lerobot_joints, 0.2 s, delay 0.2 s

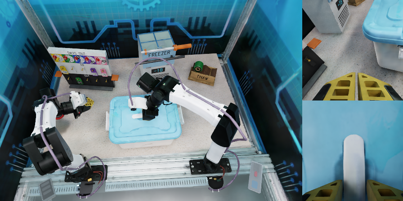R joints 50 99 95 -69 -14 -39, 211 10 196, 0 39 -92, 100 3 1, 24. L joints 24 80 56 -55 67 93, 289 266 192, 44 -80 -40, -90 -38 -23, 0. Camera -183 2 945, 53 -3 -85, -5 -100 0
{"right_j1.pos": 49.8, "right_j2.pos": 98.5, "right_j3.pos": 94.8, "right_j4.pos": -68.8, "right_j5.pos": -14.3, "right_j6.pos": -39.4, "right_grip.pos": 26, "left_j1.pos": 24.0, "left_j2.pos": 79.6, "left_j3.pos": 55.7, "left_j4.pos": -55.1, "left_j5.pos": 66.6, "left_j6.pos": 92.6, "left_grip.pos": 0}

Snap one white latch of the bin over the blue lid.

{"right_j1.pos": 49.7, "right_j2.pos": 99.1, "right_j3.pos": 95.2, "right_j4.pos": -69.7, "right_j5.pos": -14.1, "right_j6.pos": -39.5, "right_grip.pos": 11, "left_j1.pos": 27.5, "left_j2.pos": 80.1, "left_j3.pos": 41.5, "left_j4.pos": -66.1, "left_j5.pos": 72.5, "left_j6.pos": 109.6, "left_grip.pos": 0}
